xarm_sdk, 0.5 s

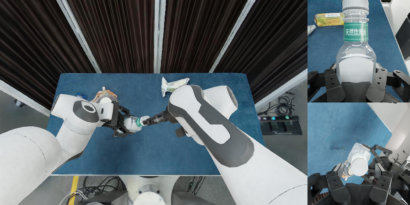R 399 1 255, -1 70 -71, -50 61 61, 63. L 401 90 167, 0 -71 -70, -100 -1 0, 56. Camera 189 -9 913, 40 0 -92, 3 -100 1
right.set_servo_cartesian([399.5, 1.2, 255.1, 139.4, 20.4, -157.4])
right.set_gripper_position(630)
left.set_servo_cartesian([401.5, 89.7, 166.8, 179.9, -45.2, -89.6])
left.set_gripper_position(559)

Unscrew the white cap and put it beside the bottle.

right.set_servo_cartesian([400.6, 11.4, 246.3, 138.9, 20.6, -157.6])
right.set_gripper_position(509)
left.set_servo_cartesian([401.5, 89.6, 167.0, 179.9, -45.2, -89.6])
left.set_gripper_position(161)
